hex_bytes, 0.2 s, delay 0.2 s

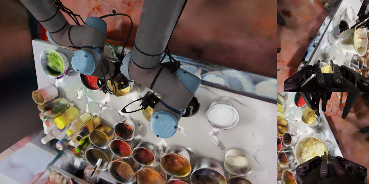R -111 679 -352, -15 96 -25, 51 29 81, 7. L -302 716 -281, 16 88 -45, 30 -48 -82, 41. Camera 857, -30 85 -42, 94 33 0

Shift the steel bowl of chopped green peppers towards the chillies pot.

8158829C8800800800FFF5A06C67487C37C983789E
